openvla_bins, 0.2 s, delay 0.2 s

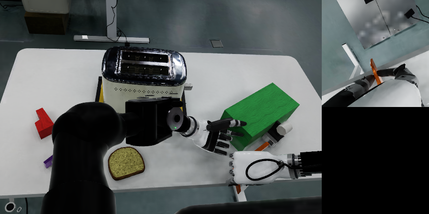R 208 213 719, -12 63 76, -93 -34 13, 1, tips 14 139 179, 21 164 203, 3 129 154, -17 138 147, -37 148 142. L 228 69 746, 99 -10 -3, 8 59 80, 45, tips -27 98 198, -31 176 207, -4 124 152, 14 136 145, 32 148 139. Camera 690, 12 -63 -77

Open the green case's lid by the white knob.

128 119 112 121 129 133 0 128 128 128 128 128 128 128 128 128 128 128 128 128 128 128 107 129 117 128 120 131 133 128 128 128 128 128 128 128 128 128 128 128 128 128 128 128
